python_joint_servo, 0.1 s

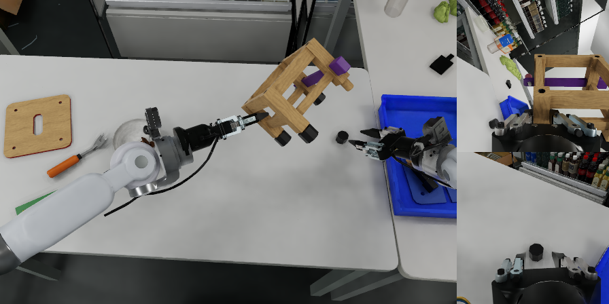R joints -1 31 -48 69 57 -20 -33, 660 -284 59, 54 52 -66, 69 -72 -1, 44. L joints 7 -45 44 -90 -124 14 13, 602 -26 220, 46 -88 -6, -39 -26 88, 24. Camera 167 14 896, 45 3 -89, 7 -100 0
right.servo_j([-0.017, 0.546, -0.837, 1.212, 0.992, -0.351, -0.568])
right.gripper.move(0.044)
left.servo_j([0.125, -0.777, 0.771, -1.573, -2.156, 0.247, 0.224])
left.gripper.move(0.024)

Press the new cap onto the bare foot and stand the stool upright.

right.servo_j([-0.026, 0.564, -0.842, 1.196, 0.989, -0.341, -0.560])
left.gripper.move(0.000)
